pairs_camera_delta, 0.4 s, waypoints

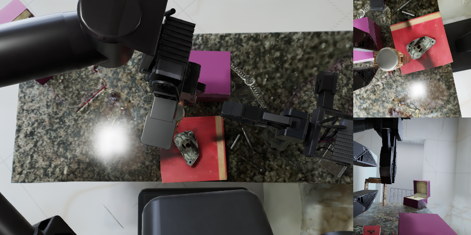R 104 -16 721, -97 -24 10, 7 13 99, 41. L 4 -43 734, 4 18 98, -97 -21 8, 27. Camera 886, -4 -19 -98

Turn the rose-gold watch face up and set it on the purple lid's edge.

R: position x=-47 y=+9 z=+8 rotation rx=-2.9 ry=-0.4 rz=+4.8 grip=+1 | L: position x=+1 y=-17 z=+3 rotation rx=+0.2 ry=+1.3 rz=+6.4 grip=-11
